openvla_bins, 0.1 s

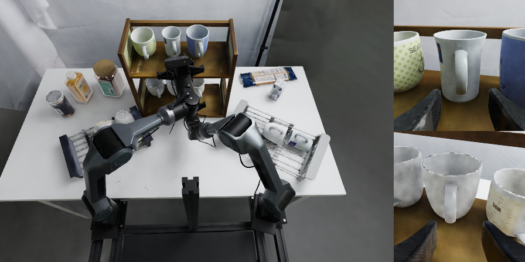R -61 -143 1023, -28 -67 68, 95 -28 12, 45. L -70 -261 809, -21 -83 53, 98 -18 10, 45. Camera 900, 0 -49 -87

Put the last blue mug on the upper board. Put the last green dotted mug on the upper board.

136 132 122 123 131 123 116 124 136 126 125 135 131 116
